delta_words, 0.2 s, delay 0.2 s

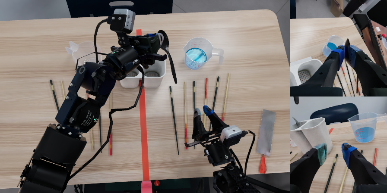R 163 628 148, -31 -1 95, 92 26 30, 22. L 37 489 293, 66 34 67, 71 -56 -42, 5. Camera 754, 1 96 28, 100 -1 0

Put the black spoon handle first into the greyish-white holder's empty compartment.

R right 33 down 35 near 17 tipnear 14 cw 8 tipright 6 open 1 L right 5 up 10 away 10 tipaway 11 cw 6 tipleft 12 close 5
